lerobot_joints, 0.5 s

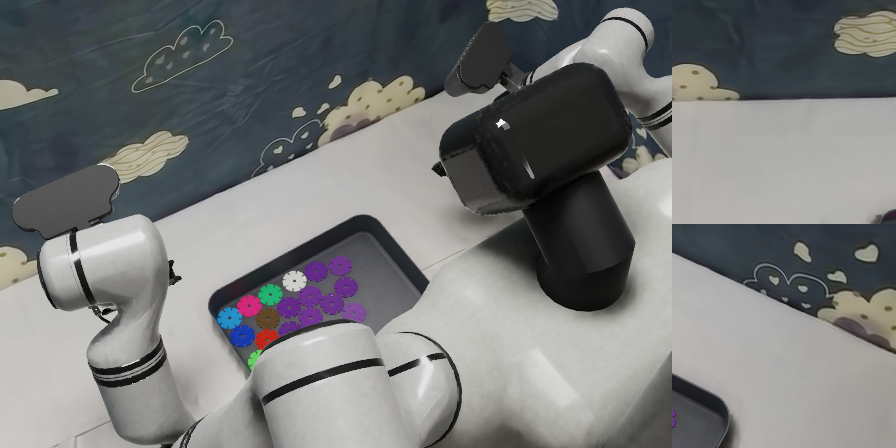R joints 8 114 -91 -121 -152 -94 171, 346 -200 115, 46 19 -87, 46 -89 5, 40. L joints -21 -109 67 123 143 117 -188, 349 246 180, 44 -17 -88, -15 -98 12, 31. Camera -178 343 1019, 47 -32 -82, -56 -83 0
{"right_j1.pos": 8.1, "right_j2.pos": 114.4, "right_j3.pos": -90.6, "right_j4.pos": -120.8, "right_j5.pos": -152.2, "right_j6.pos": -94.5, "right_j7.pos": 171.2, "right_grip.pos": 64, "left_j1.pos": -21.3, "left_j2.pos": -109.4, "left_j3.pos": 67.3, "left_j4.pos": 122.9, "left_j5.pos": 142.8, "left_j6.pos": 117.0, "left_j7.pos": -187.9, "left_grip.pos": 50}

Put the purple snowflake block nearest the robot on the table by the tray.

{"right_j1.pos": 24.6, "right_j2.pos": 117.0, "right_j3.pos": -102.4, "right_j4.pos": -115.6, "right_j5.pos": -154.9, "right_j6.pos": -108.3, "right_j7.pos": 185.3, "right_grip.pos": 64, "left_j1.pos": -28.2, "left_j2.pos": -107.7, "left_j3.pos": 77.9, "left_j4.pos": 115.0, "left_j5.pos": 140.8, "left_j6.pos": 122.7, "left_j7.pos": -202.8, "left_grip.pos": 49}
